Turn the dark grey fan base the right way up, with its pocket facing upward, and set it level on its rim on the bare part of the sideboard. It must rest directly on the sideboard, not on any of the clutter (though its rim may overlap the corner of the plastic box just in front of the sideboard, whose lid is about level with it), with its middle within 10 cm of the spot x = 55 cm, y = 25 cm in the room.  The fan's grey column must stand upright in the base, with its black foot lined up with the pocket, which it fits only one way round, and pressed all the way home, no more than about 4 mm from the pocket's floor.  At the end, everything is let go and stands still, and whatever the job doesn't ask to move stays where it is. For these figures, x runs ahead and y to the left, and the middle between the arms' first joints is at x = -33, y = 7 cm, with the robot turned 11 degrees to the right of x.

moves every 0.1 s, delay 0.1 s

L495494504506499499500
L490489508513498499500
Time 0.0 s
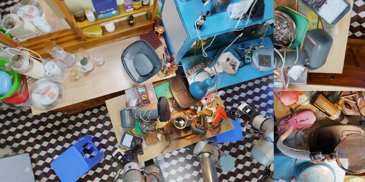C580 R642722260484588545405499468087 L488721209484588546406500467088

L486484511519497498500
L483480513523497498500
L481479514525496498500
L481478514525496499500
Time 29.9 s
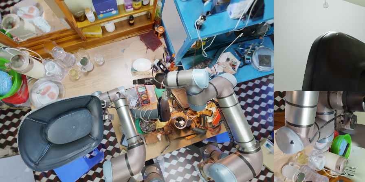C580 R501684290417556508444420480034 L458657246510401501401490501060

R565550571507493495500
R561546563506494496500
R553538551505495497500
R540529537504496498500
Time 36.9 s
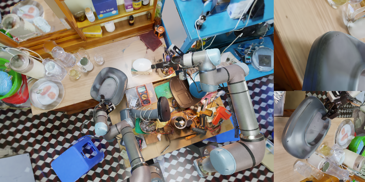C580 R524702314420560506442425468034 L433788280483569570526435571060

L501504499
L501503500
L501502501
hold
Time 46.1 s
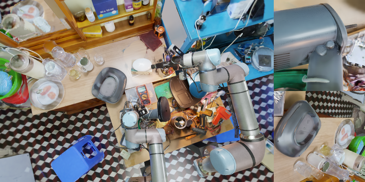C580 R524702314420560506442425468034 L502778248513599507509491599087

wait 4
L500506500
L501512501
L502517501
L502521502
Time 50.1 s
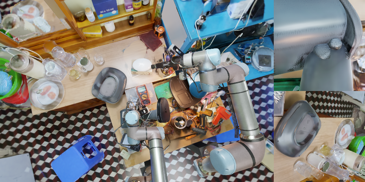C580 R524702314420560506442425468034 L504795248513599506509493599064

L499476501500499504490
L499471502500499505490
L497464504500499507490
L496459506499498509490
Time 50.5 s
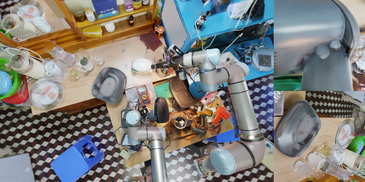C580 R524702314420560506442425468034 L504790248510599505509494599064

L491456508499497512490
L488453509498497514490
L485450512498496517490
L482448514497496518490
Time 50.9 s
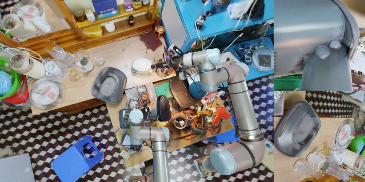C580 R524702314420560506442425468034 L502782249502600504507496600063

L480446516497496519490
L478445517497495520490
L477445517497495521490
L477446517496495521490
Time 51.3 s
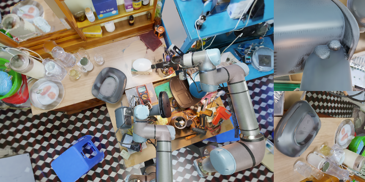C580 R524702314420560506442425468034 L498770253486599501504500600063

L477445517496495521490
L477445517496495521490
L477445517496496521490
L476445517496496521490
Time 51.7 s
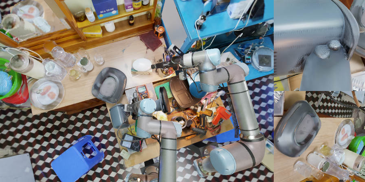C580 R524702314420560506442425468034 L492758257469595496499504600063

L477447516497496520490
L479450516497496519490
L481456514497496517490
L484461512498497515490
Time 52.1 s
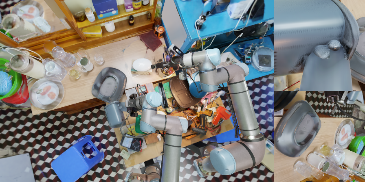C580 R524702314420560506442425468034 L487746261454588491495507600063

L487469509498498512490
L490476507499498509490
L493483505499499506490
L496489503500499503490
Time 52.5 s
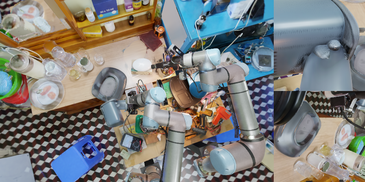C580 R524702314420560506442425468034 L484738263445583489492508599063

L498493502
L499495501
L499496500
L499496500
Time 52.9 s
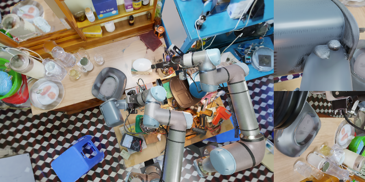C580 R524702314420560506442425468034 L483737263444582488491508599063

L499497500
L499497500
L499498500
hold
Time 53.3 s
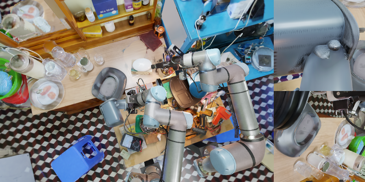C580 R524702314420560506442425468034 L483736264444582488491508599063

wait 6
L498501501500500501490
L491501502500500504490
L480500504500499508490
L467500506499499513490
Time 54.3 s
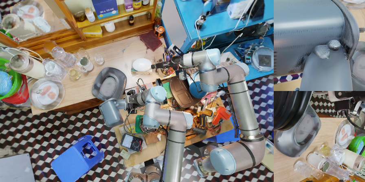C580 R524702314420560506442425468034 L482736264443581489491508599063

L454499509499498519490
L441497512499498524490
L431494514499498529490
L424490517500499533490
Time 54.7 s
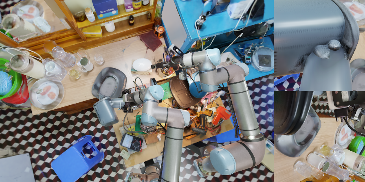C580 R524702314420560506442425468034 L472735266432572488489506599063

L420486520500501536490
L418482524500503539490
L419478528499505541490
L423475532499507542490
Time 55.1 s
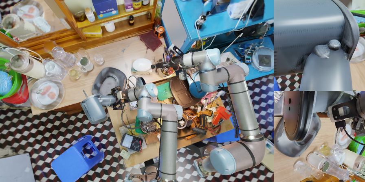C580 R524702314420560506442425468034 L453732270414550488487503599063

L429474536499509543490
L437474540499511542490
L446475543498514541490
L455478547497516540490
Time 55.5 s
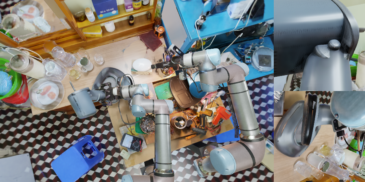C580 R524702314420560506442425468034 L433724279401512495495499600063

L464483549497518537490
L473488550496519535490
L481493549496520532490
L488498547496520528490
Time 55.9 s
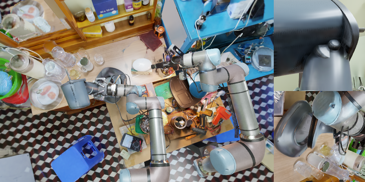C580 R524702314420560506442425468034 L424719291402481509509503600063

L494502543496519525490
L498505539496518521490
L501508533496516517490
L502508527497513513490
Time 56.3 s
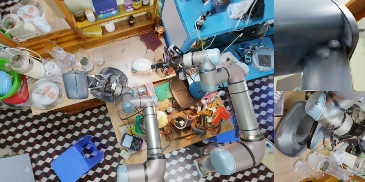C580 R524702314420560506442425468034 L423719300410464523522508597063

L502508520497510509490
L502506513498506506490
L501505508499504503490
L501504504
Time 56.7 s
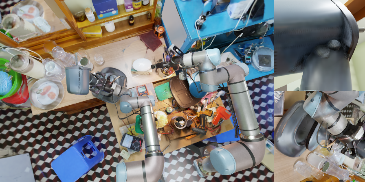C580 R524702314420560506442425468034 L423720305416457532530513595063

L500503502
L500503501
L500502501
hold
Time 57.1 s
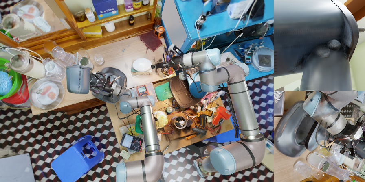C580 R524702314420560506442425468034 L423721306417456533531513594063

hold
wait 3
L501504499
L501507499500499500490
L501508499
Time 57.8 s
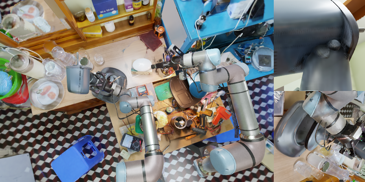C580 R524702314420560506442425468034 L423721306416456534531513594063

L502511499
L503512499501499501490
L502511499
L503512499
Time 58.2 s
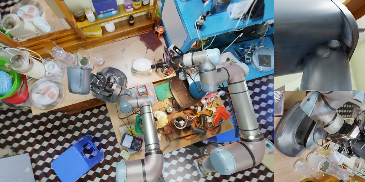C580 R524702314420560506442425468034 L424724305416456533530513594063

L503513499
L502511499
L502511499
L501512500
